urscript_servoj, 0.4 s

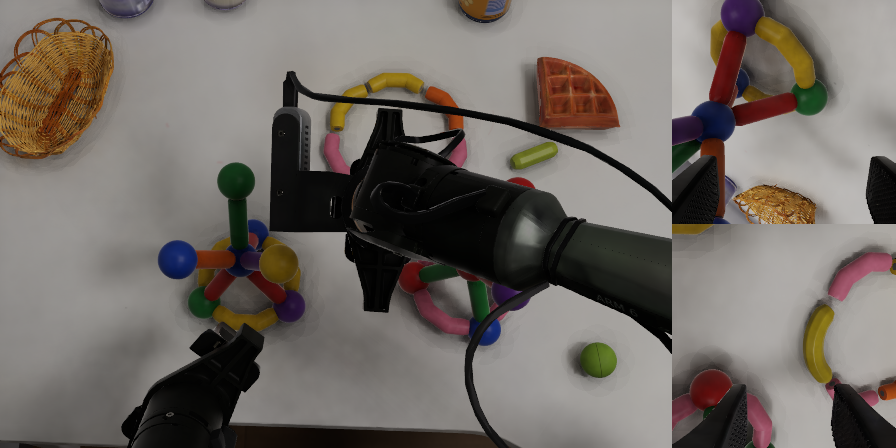R joints 55 105 -70 -23 49 -17, 264 -21 134, 33 5 -94, 94 -4 33, 36. L joints -96 83 -30 48 59 2, 124 125 133, 64 2 -77, -60 64 -48, 64. Camera -2 4 805, 36 1 -93, 2 -100 -1
servoj([0.9620, 1.8250, -1.2131, -0.3944, 0.8506, -0.2915]) # right
rq_move(163) # right
servoj([-1.6770, 1.4469, -0.5304, 0.8357, 1.0348, 0.0310]) # left
rq_move(92) # left

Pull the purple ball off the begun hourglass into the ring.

servoj([1.1026, 1.7915, -1.1160, -0.5439, 0.9260, -0.3914]) # right
rq_move(160) # right
servoj([-1.6545, 1.2461, -0.5090, 0.6621, 1.0500, 0.0173]) # left
rq_move(90) # left
